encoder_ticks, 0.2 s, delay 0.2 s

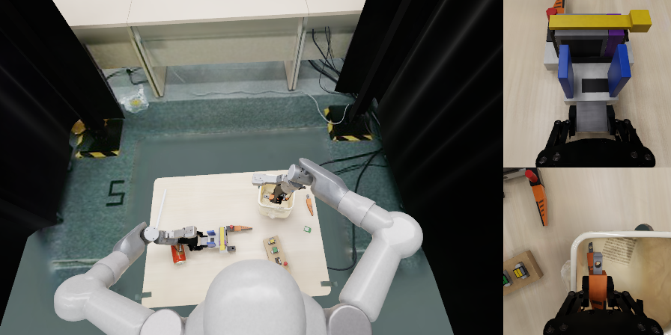R joints 96 38 -108 -84 51 42 48, 481 -109 180, 7 33 -94, 98 -21 0, 20. L joints -72 61 120 -79 -49 -23 -46, 351 212 27, 1 -77 -64, -100 -2 1, 36. Camera 48 -8 1299, 46 -1 -89, -6 -100 -2
3142,2477,816,1095,2625,2531,2593,20,1230,2745,3414,1152,1493,1786,1526,36

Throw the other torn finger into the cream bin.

3140,2476,815,1095,2625,2531,2593,0,1230,2745,3414,1152,1493,1786,1526,0
